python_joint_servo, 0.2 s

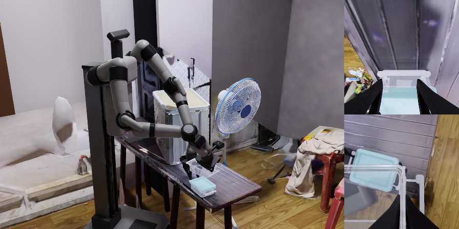R joints -21 24 -20 -84 -22 35 -70, 546 -145 177, 12 45 -88, 92 -39 -7, 6. L joints -43 -4 -90 -40 -109 -30 -5, 426 -26 48, 20 -21 -96, 67 74 -2, 42. Camera 890 -1583 993, -33 88 -34, 94 35 0
right.servo_j([-0.367, 0.416, -0.345, -1.466, -0.387, 0.609, -1.226])
right.gripper.move(0.006)
left.servo_j([-0.758, -0.062, -1.569, -0.704, -1.902, -0.516, -0.079])
left.gripper.move(0.042)

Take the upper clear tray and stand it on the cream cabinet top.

right.gripper.move(0.000)
left.servo_j([-0.868, 0.090, -1.603, -0.958, -1.751, -0.515, -0.211])
